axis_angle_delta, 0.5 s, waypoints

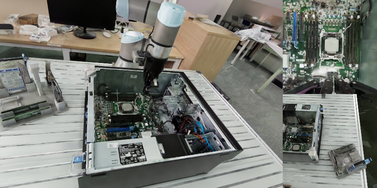R 337 2 131, 0 0 -100, -100 1 0, 4. Camera 769 -226 506, -69 34 -63, 25 94 23

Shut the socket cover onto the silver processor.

position: 0.0 1.8 -2.2; gripper: 0.0
